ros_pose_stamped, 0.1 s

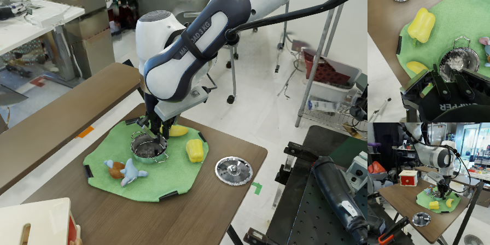R 690 -49 35, 0 0 -100, 30 96 0, 27. Camera 300 456 620, 41 -65 -64, -85 -53 0
pose: {position: {x: 0.6899, y: -0.0492, z: 0.0352}, orientation: {x: -0.150, y: -0.989, z: -0.002, w: 0.001}}
gripper: {position: 0.0273}

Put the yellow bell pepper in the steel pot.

pose: {position: {x: 0.6504, y: -0.0539, z: 0.0803}, orientation: {x: -0.256, y: -0.967, z: 0.001, w: 0.002}}
gripper: {position: 0.0278}
